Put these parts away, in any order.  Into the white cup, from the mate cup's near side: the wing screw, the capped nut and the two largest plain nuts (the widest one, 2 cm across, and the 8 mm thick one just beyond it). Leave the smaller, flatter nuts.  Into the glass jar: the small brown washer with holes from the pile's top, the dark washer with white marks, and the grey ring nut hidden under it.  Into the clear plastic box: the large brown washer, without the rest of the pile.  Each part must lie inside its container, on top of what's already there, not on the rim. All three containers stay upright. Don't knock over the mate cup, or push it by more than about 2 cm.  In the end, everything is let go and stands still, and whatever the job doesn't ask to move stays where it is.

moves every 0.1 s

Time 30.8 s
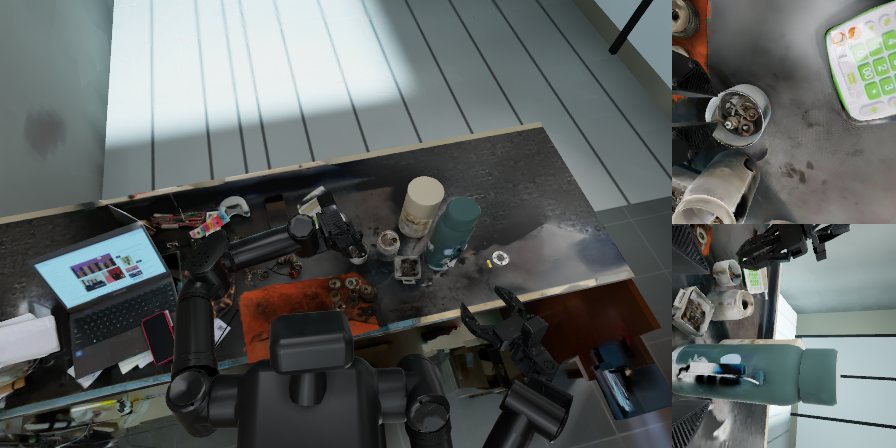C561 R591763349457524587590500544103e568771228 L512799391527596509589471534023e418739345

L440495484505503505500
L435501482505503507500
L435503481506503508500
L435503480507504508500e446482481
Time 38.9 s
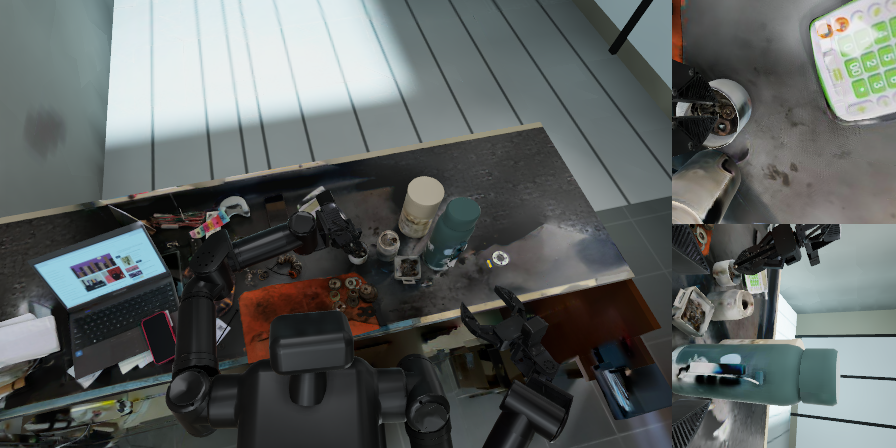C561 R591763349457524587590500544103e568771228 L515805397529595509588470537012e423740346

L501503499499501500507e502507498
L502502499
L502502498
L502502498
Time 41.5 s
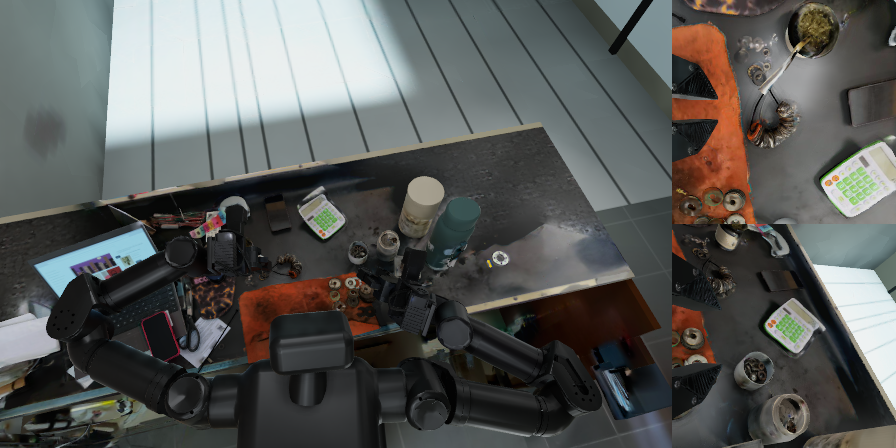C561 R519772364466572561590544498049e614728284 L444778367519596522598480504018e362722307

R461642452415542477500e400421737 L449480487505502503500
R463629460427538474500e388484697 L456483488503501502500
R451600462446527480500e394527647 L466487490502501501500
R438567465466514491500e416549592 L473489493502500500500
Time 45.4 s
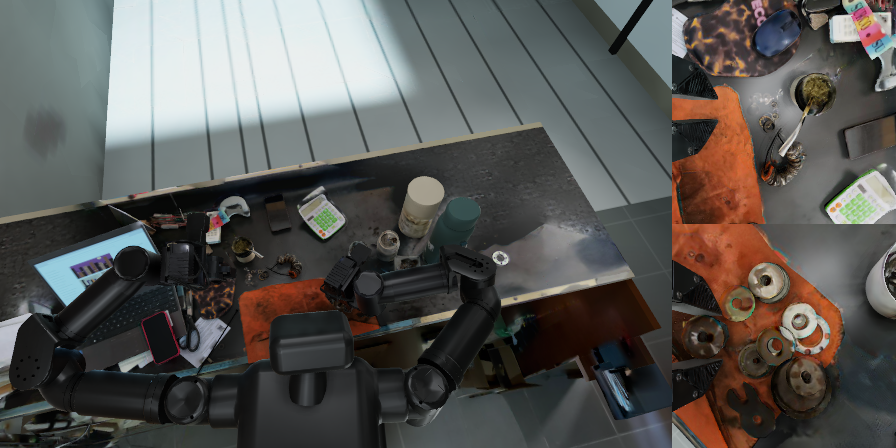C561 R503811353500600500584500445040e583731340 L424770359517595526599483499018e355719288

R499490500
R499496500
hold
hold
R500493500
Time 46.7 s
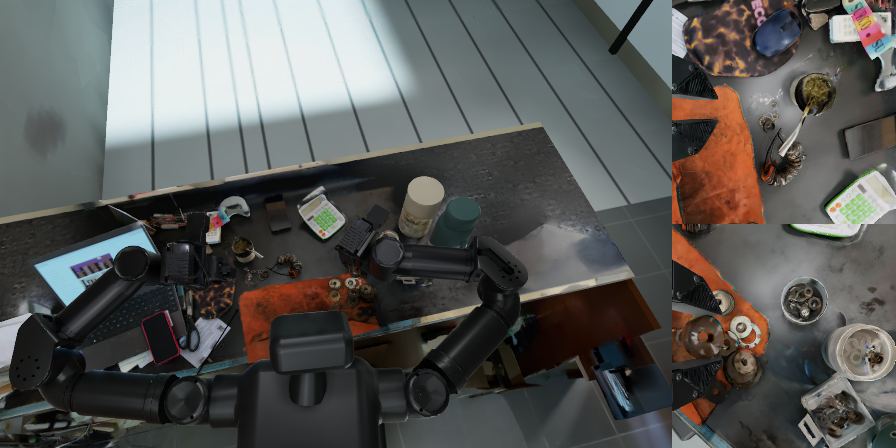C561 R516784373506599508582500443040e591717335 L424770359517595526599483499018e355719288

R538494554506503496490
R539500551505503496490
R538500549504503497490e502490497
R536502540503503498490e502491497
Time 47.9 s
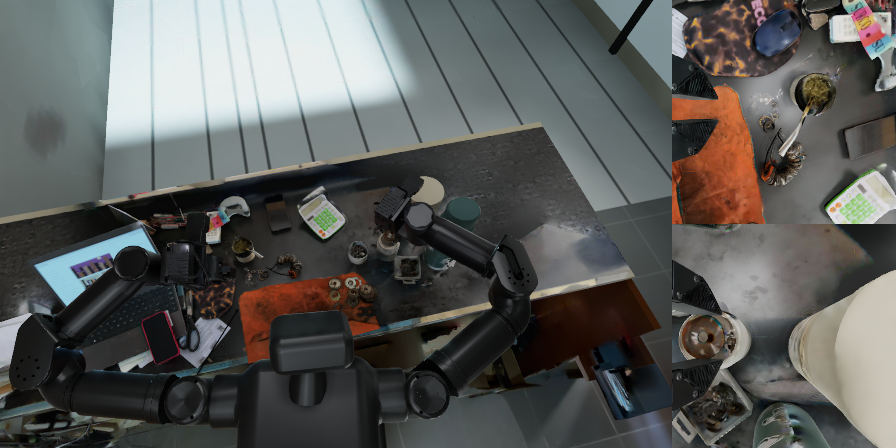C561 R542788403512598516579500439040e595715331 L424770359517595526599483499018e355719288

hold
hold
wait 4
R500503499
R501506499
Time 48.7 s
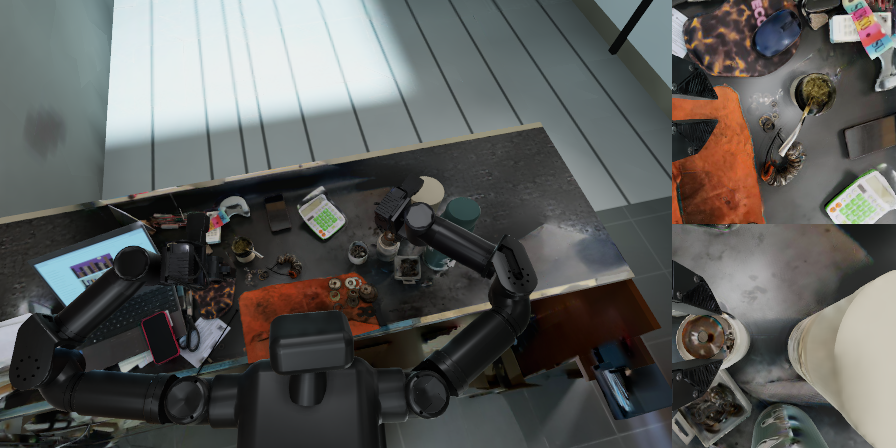C561 R542788403512598516579500439040e595716331 L424770359517595526599483499018e355719288

R501508498
R501509498
R501507499
R500504499
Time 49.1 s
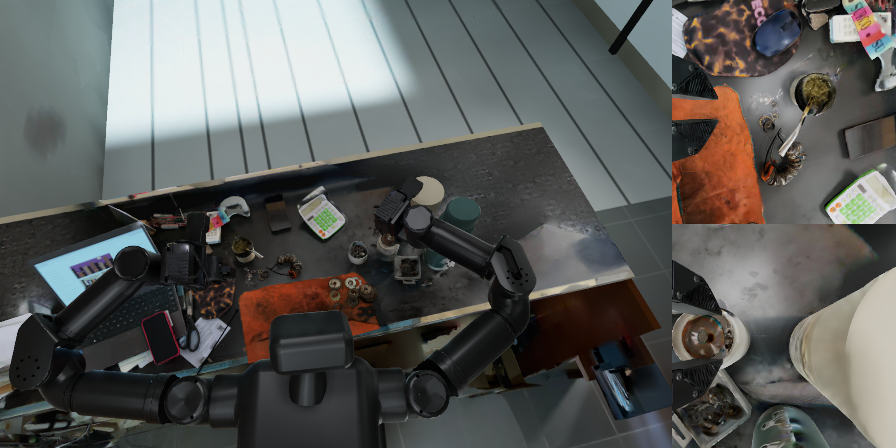C561 R543792403512598516579500439040e595717331 L424770359517595526599483499018e355719288

R500501500500501499514
R500500500500500499506
hold
hold
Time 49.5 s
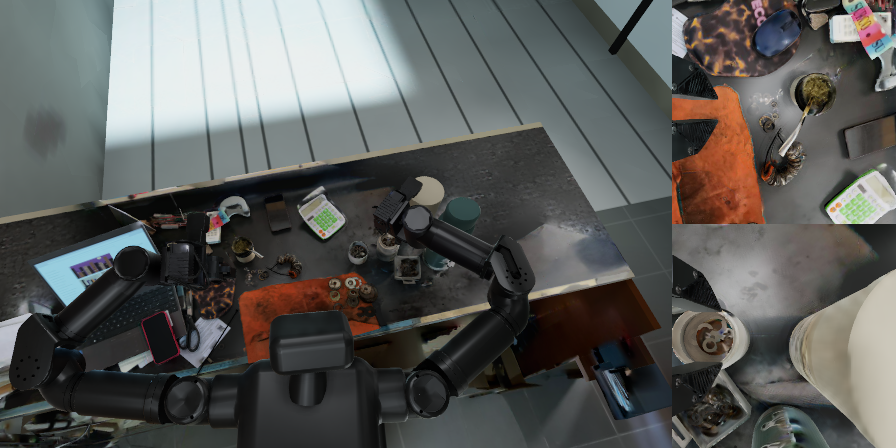C561 R542792403513598516579500439046e595717331 L424770359517595526599483499018e355719288

hold
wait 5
R500493498
R500487497
R492484481500496501500
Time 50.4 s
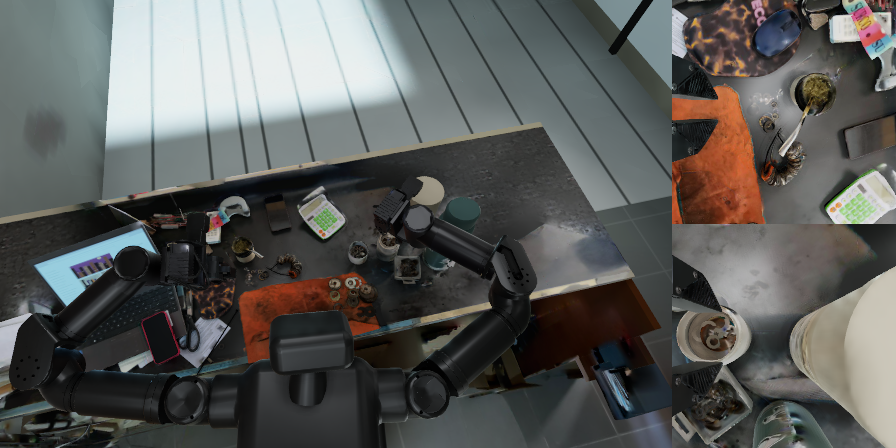C561 R542789401513598516580499440046e596716331 L424770359517595526599483499018e355719288

R485485465499491501500
R470491455497482501500
R459496453495475501500
R455499454494470501494e495488504
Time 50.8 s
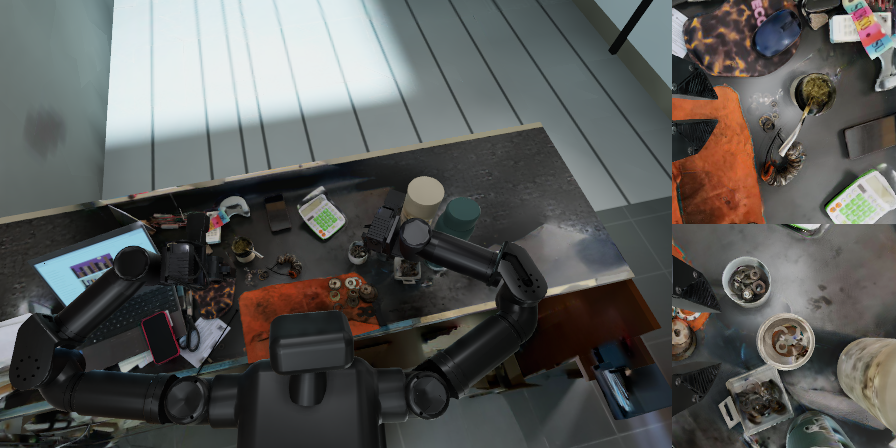C561 R530786382508599513594497465045e598714328 L424770359517595526599483499018e355719288

R455499458494468501494e490486510
R456501460495468501493
R456505461494468501500
R458519462494469501500
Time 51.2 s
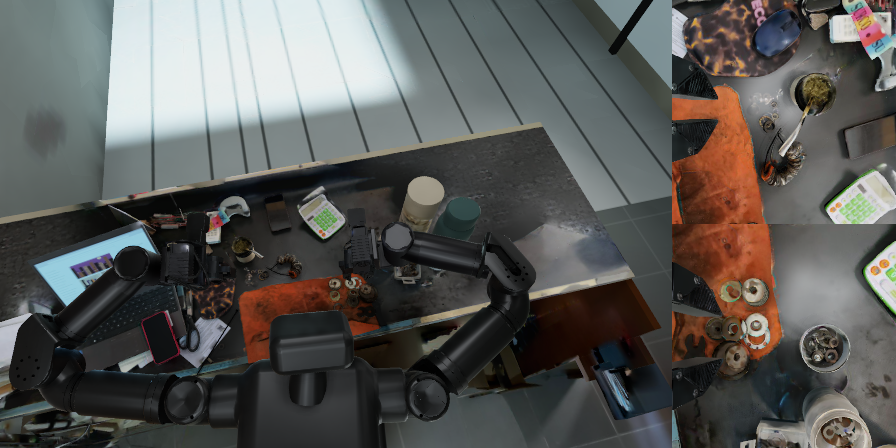C561 R513788365502600508599497512038e591711334 L424770359517595526599483499018e355719288

R460531465494470501500e471499525
R472540471494477501500e473503522
R483540481496482500500
R490536487497489499500
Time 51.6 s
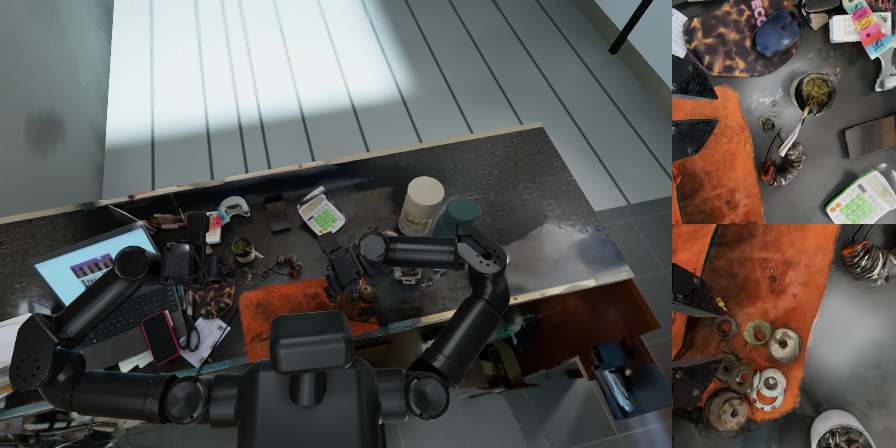C561 R503803355500600502590499543038e582713341 L424770359517595526599483499018e355719288

R492531490497494500500
R495521494498497500500
R498514495
R498507498
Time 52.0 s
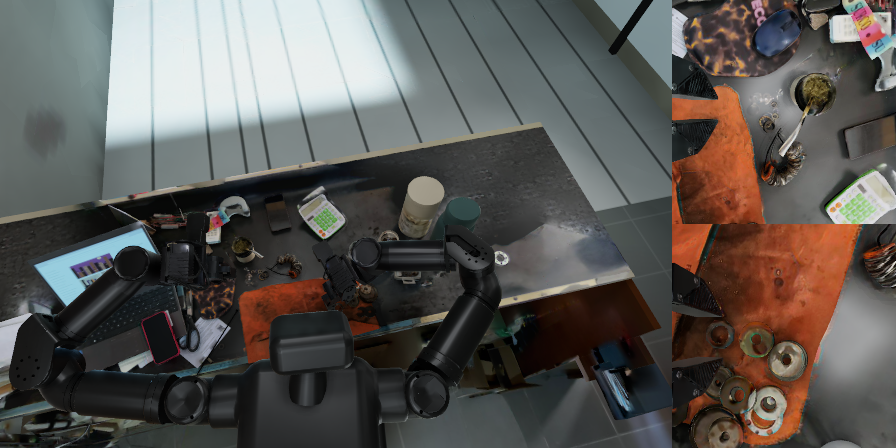C561 R501810353501600501588499547038e579717343 L424770359517595526599483499018e355719288

R498503499
hold
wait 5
R500504499500502500500
R500508497500504500500
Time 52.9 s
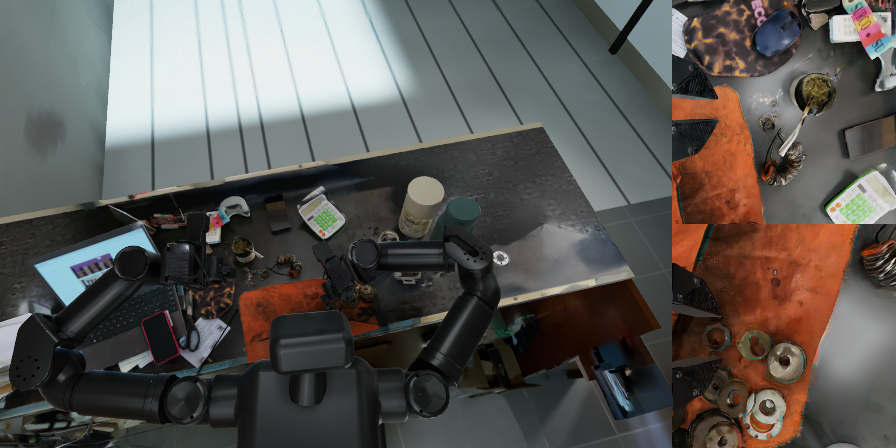C561 R500812353500600501589500545038e579718343 L424770359517595526599483499018e355719288

R501513496500503500500
R502516496499503500500
R501512496
R502508499
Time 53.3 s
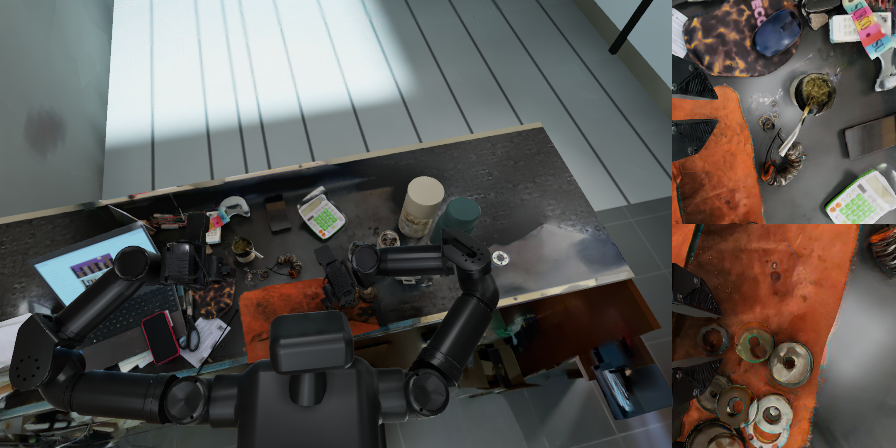C561 R501816352500600500591500542038e579721343 L424770359517595526599483499018e355719288

R501505500
R501504500
R501503500
R501502500
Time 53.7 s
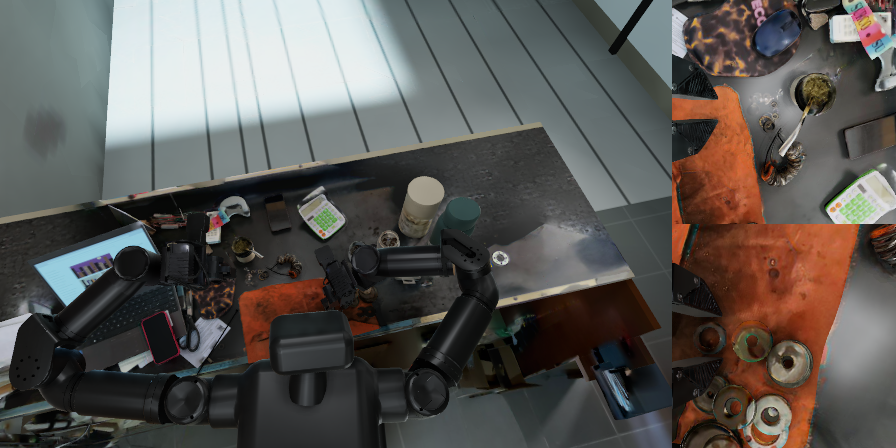C561 R501818352500600500591500542038e579722343 L424770359517595526599483499018e355719288

R501501499500500500482
R501501500500500500482
R501501500500500500487
R501501499500500500493
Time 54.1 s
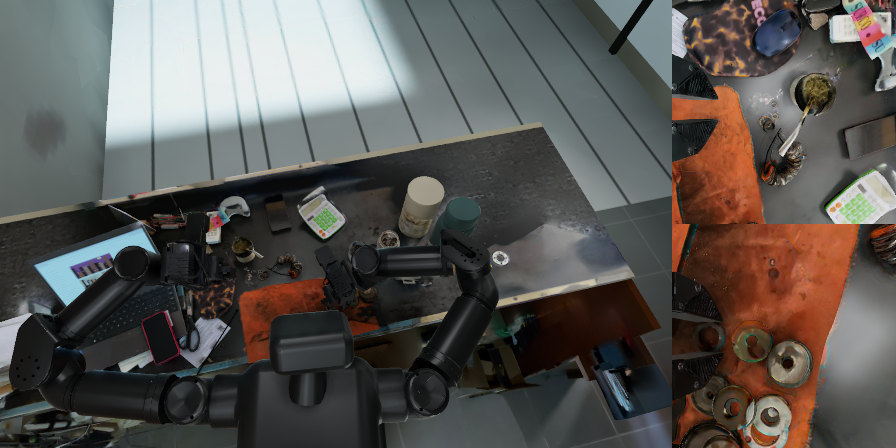C561 R501818352500600500591500542028e579721343 L424770359517595526599483499018e355719288

R501500499500500500493
R501500500500500500493
R501498500
R501495499
R501486499
R501479501
R500479502
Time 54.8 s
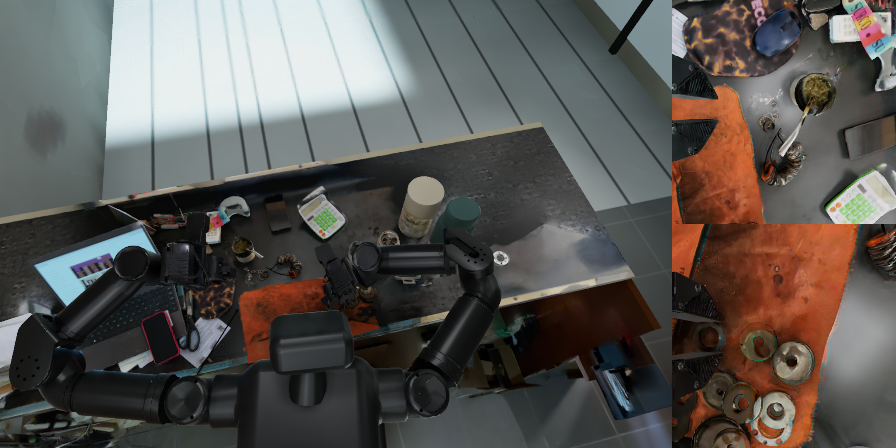C561 R501813351500600499591501541028e580719343 L424770359517595526599483499018e355719288

R501483502
R501490501
R501496501
R501498499
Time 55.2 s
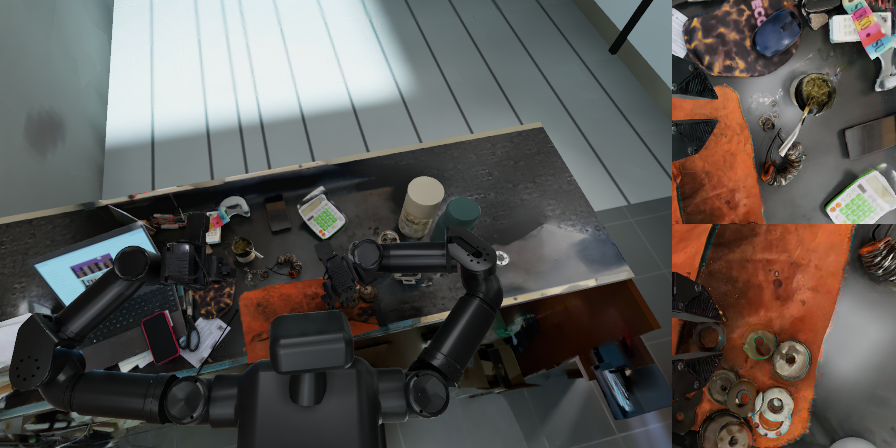C561 R501810352499600500591501541028e580717343 L424770359517595526599483499018e355719288

R501499499
hold
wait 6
R502493501
R503487503
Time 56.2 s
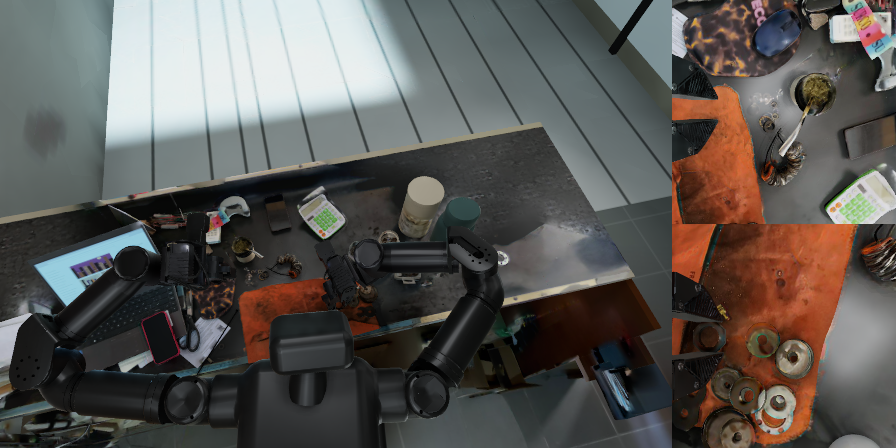C561 R501809351500600499591500542028e580717342 L424770359517595526599483499018e355719288

R506473509502504500490
R509461514503509500490
R517456528505517500490
R525456538507523500490e519473481
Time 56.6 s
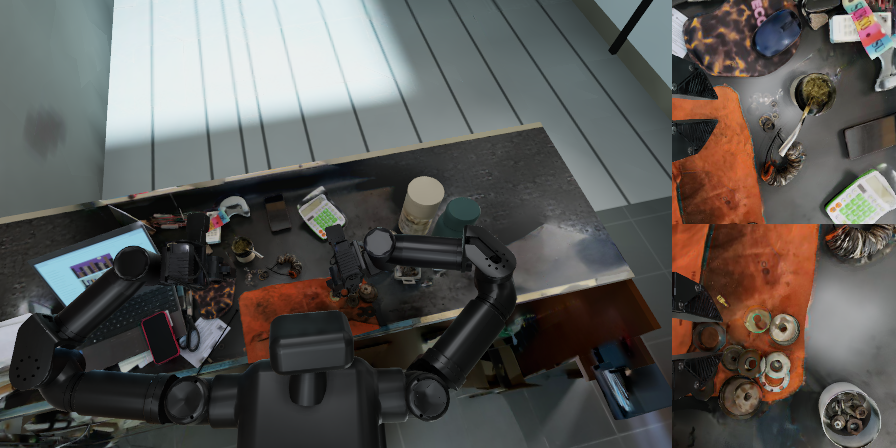C561 R505795357501600502596499529028e585711339 L424770359517595526599483499018e355719288

R532469547508527500490e518480481
R537481552508529499490
R539493552506530499490
R539498553507529500490
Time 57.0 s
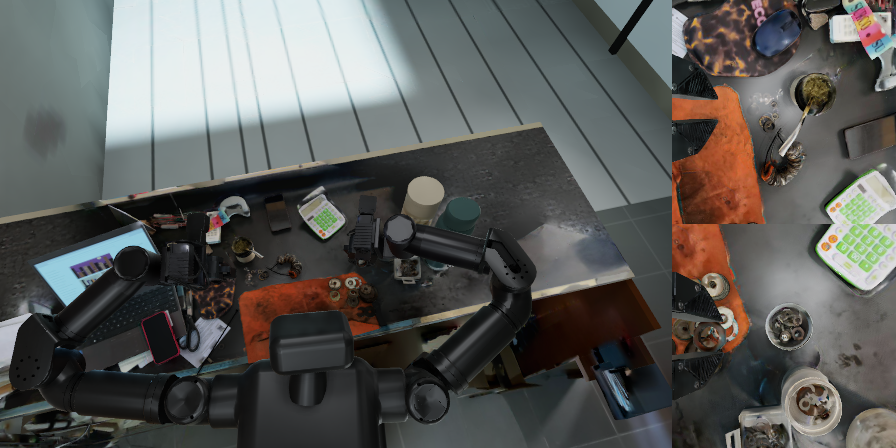C561 R520786381505599513599498483028e592706332 L424770359517595526599483499018e355719288

R539500549506526500490
R539501545505523500490
R537504535503516499490
R534505526502511500490
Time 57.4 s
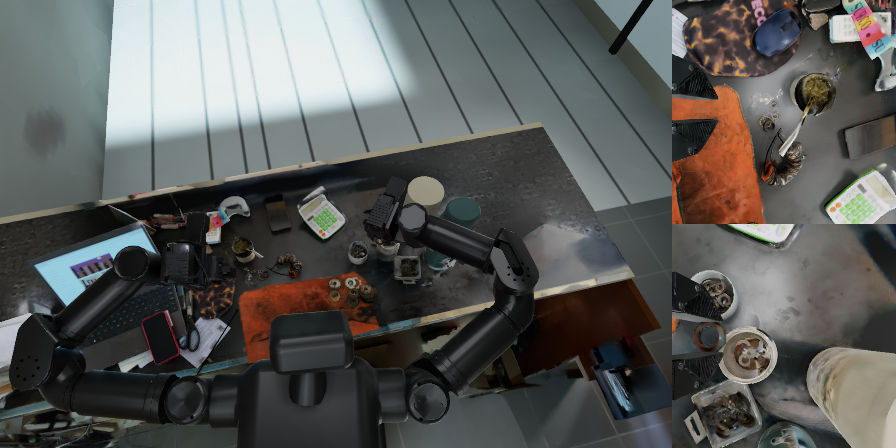C561 R533786397509598518591499458028e594707331 L424770359517595526599483499018e355719288

R526510516501506500490
R520513509
R511515503
R506513501
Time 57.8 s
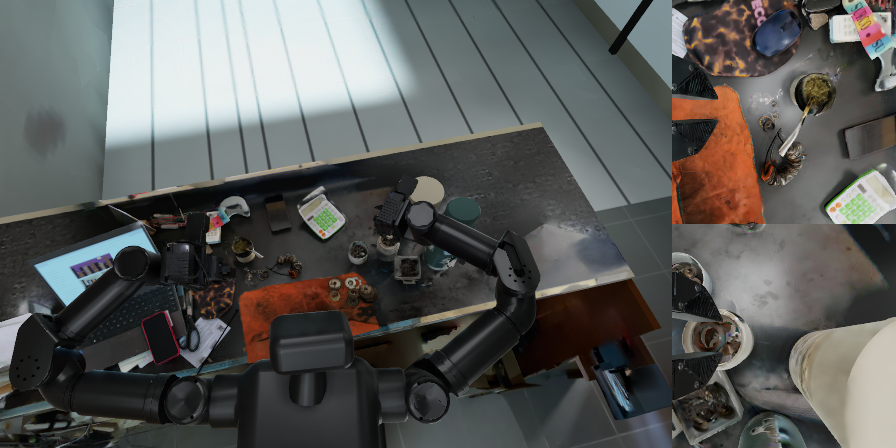C561 R541790402510598519589500454028e595709330 L424770359517595526599483499018e355719288

R502511500
R502509500
R502506501
R501505501e501508500
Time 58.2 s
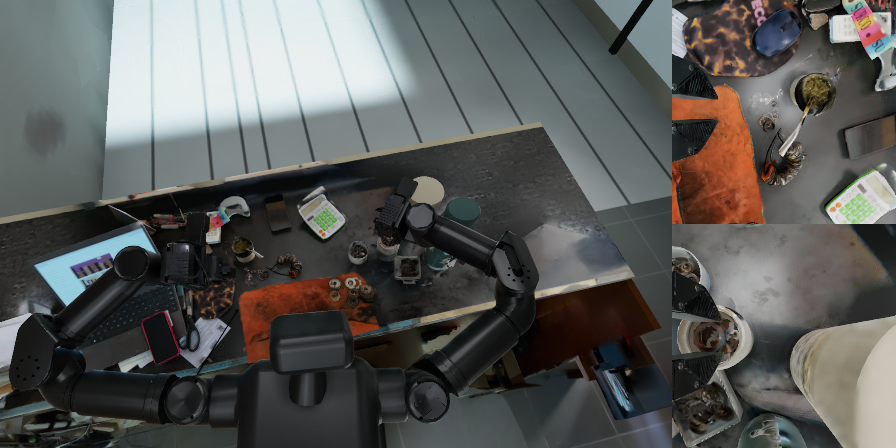C561 R542792402510598519589500454028e595710330 L424770359517595526599483499018e355719288

R501503501500500500514e501508500
R500503499500500501507
R501501500500501500505
hold
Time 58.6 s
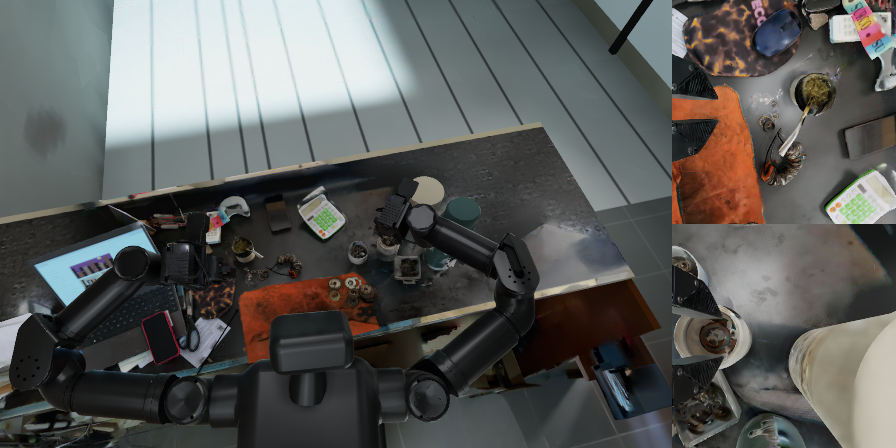C561 R542793402510598519588500453035e596711330 L424770359517595526599483499018e355719288

R499502499
R499502499
R499502499
R499502499
R499502499
R499502499
R499502499
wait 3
R499494499
R498488499
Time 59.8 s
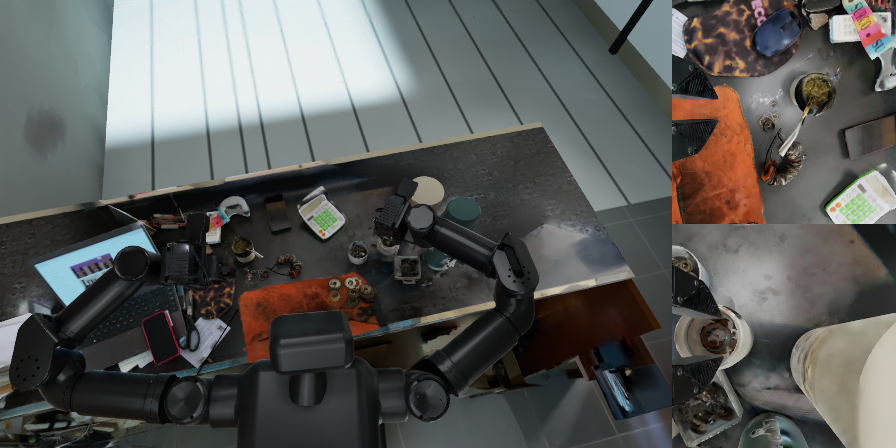C561 R542793402510598518588500453035e596712330 L424770359517595526599483499018e355719288

R484483491499496501500
R470482483498492501500
R466487465495482501507
R469493450493475502507
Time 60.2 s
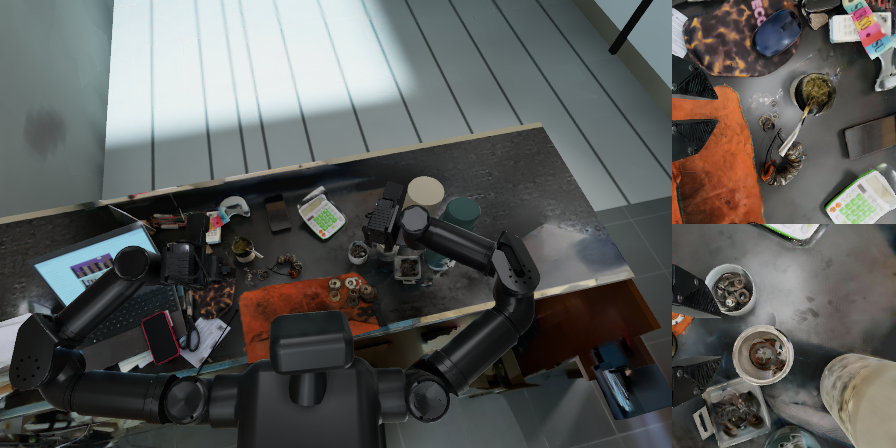C561 R532788392507599514594498466036e595709331 L424770359517595526599483499018e355719288

R476505447492474503508
R480515451492474503505
R486529464493478502500
R491537477494483501500
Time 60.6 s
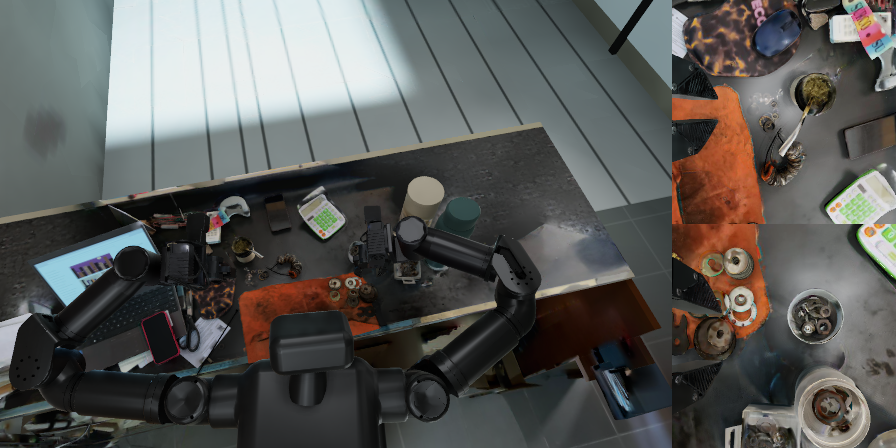C561 R524796371500600503600500505044e596712330 L424770359517595526599483499018e355719288

R495534487496490500500
R497529493498495500500
R499519497
R500512499e498501502
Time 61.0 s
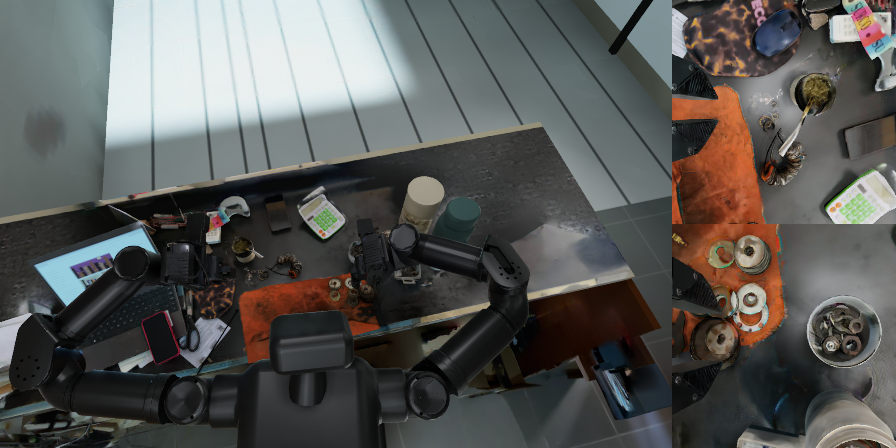C561 R523807367500600500599500513044e594715332 L424770359517595526599483499018e355719288

R500504502
R501499504
R500497505
R500498504
R501498504
R501498504
R501498504
R500498504
R500498504
R500498503
R500498503
R500498503
R500498503
R500498503
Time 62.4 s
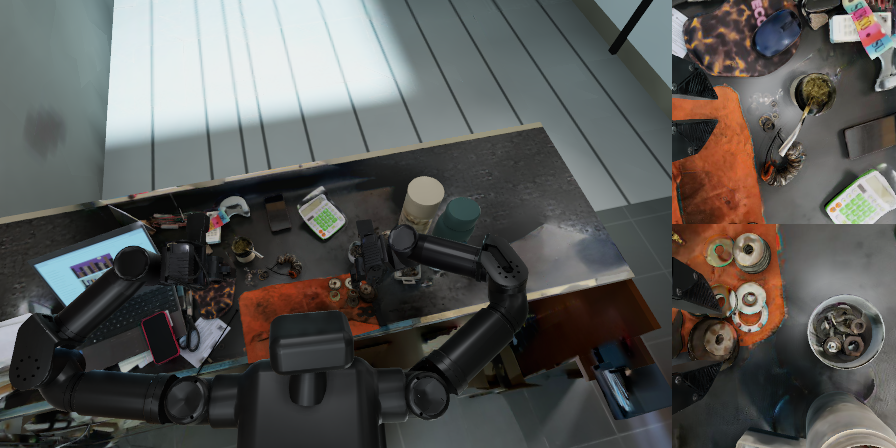C561 R523808367500600500599500513044e593715333 L424770359517595526599483499018e355719288

R500499502
hold
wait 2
R501504501
R501508501
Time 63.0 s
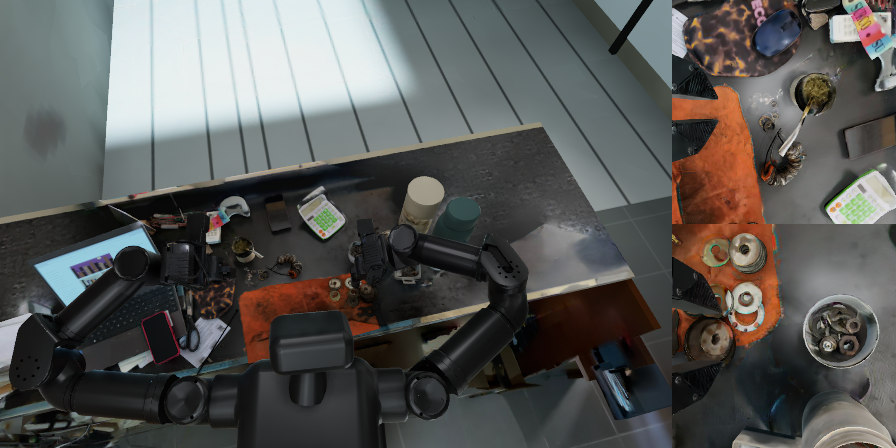C561 R523808368500600501599500513044e593715333 L424770359517595526599483499018e355719288

R501514499
R500517498
R500514497
R500509497
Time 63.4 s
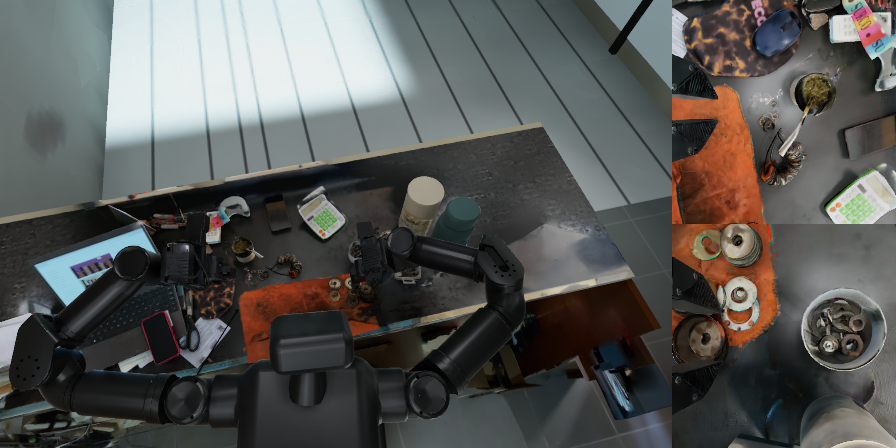C561 R523813368500600501599500513044e593717334 L424770359517595526599483499018e355719288

R500506498
R500506498
R500504497
R501503497
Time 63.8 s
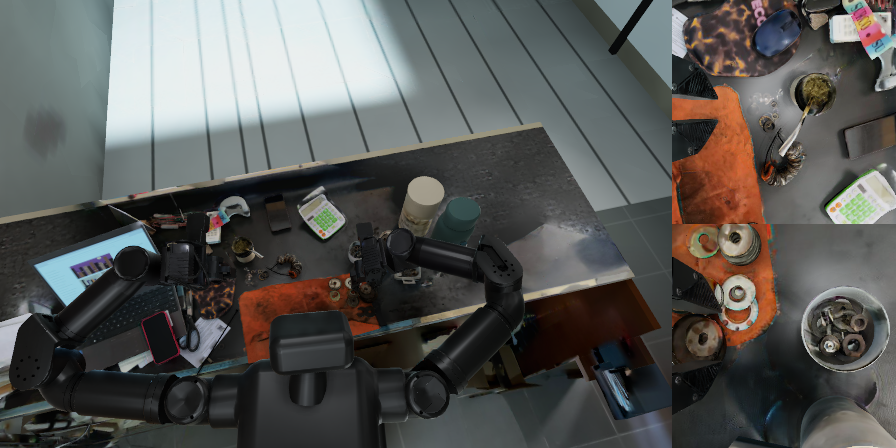C561 R523814368500600501599500513044e592718334 L424770359517595526599483499018e355719288

R501502498499500500483
R500502498499500500483
R500502497499500500487
R500502497499500500491
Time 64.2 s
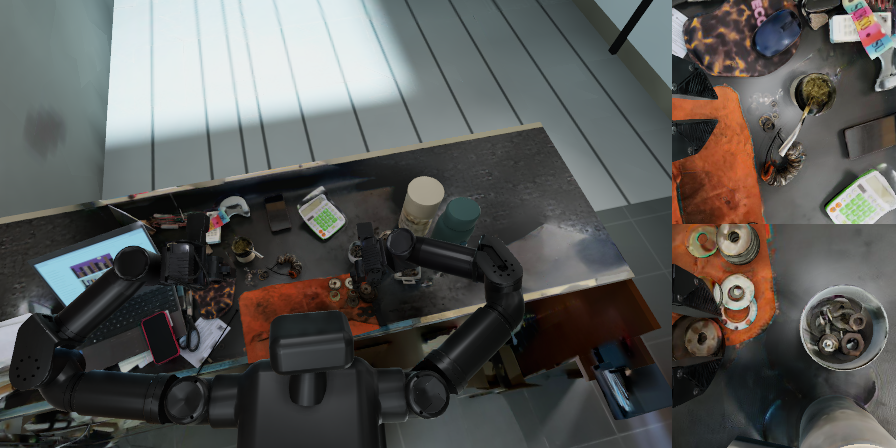C561 R523814369500600501599500512037e592718334 L424770359517595526599483499018e355719288

R500502497499500500491
R500502497499500500491
R500499497
R500496497
R501488498
R500480499
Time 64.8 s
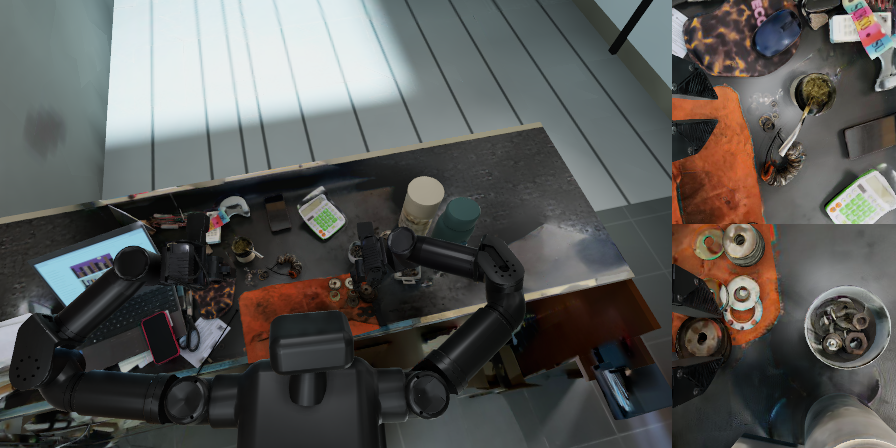C561 R523813368500600499599500512037e593717333 L424770359517595526599483499018e355719288

R500480500
R500483501
R500490500
R500496500
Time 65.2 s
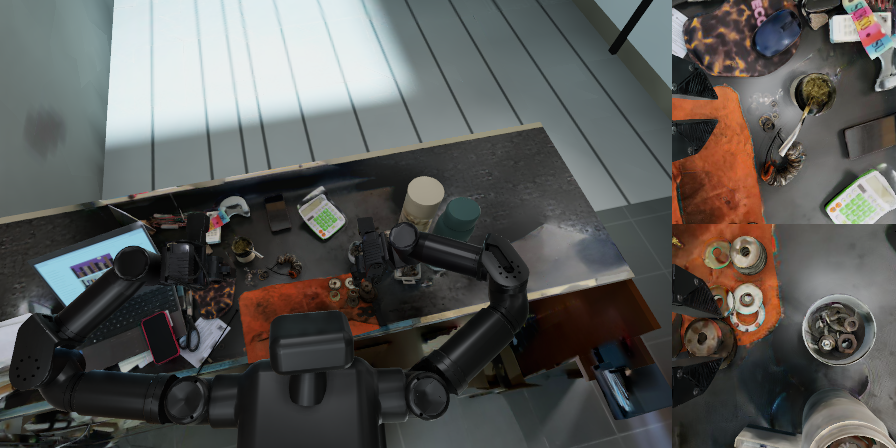C561 R523806368500600500599500512037e593714333 L424770359517595526599483499018e355719288

hold
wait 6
R500493501
R501486502
R504470509503506500490
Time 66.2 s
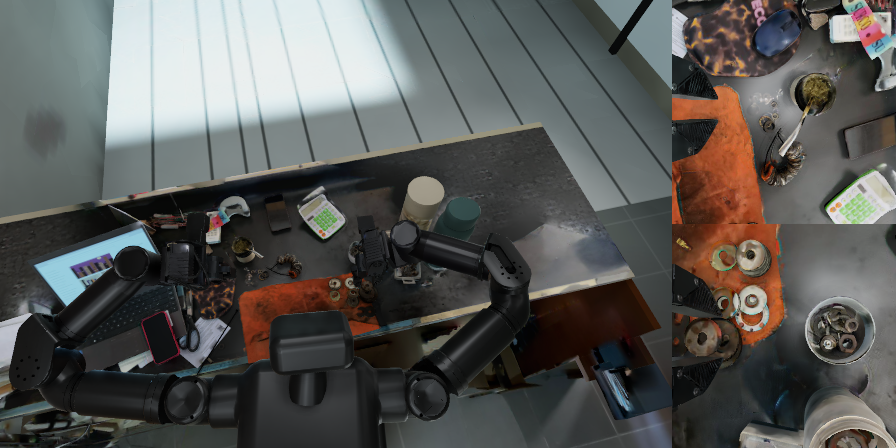C561 R523802368500600500599500511037e594713332 L424770359517595526599483499018e355719288

R507458515505512499490
R512456532508520499490
R517460546510526498490
R523476554511528498490
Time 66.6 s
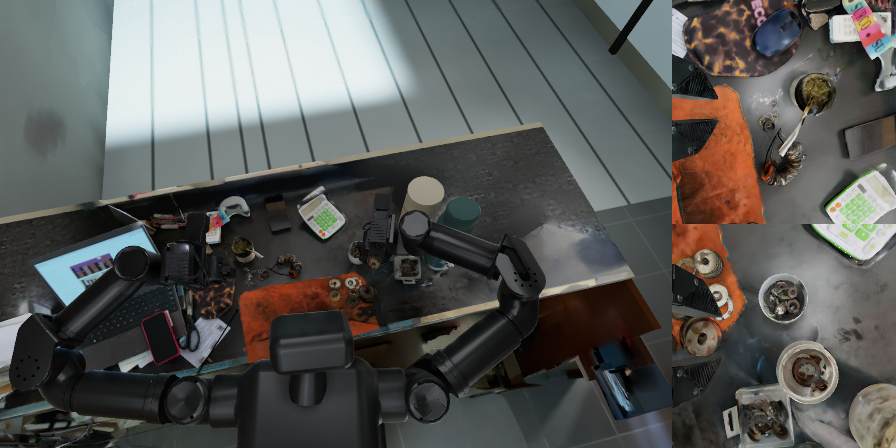C561 R529787382504599510598498480037e596708329 L424770359517595526599483499018e355719288

R524491557511527498490
R526500547507521498490
R526503537504515499490
R523509523502508500490
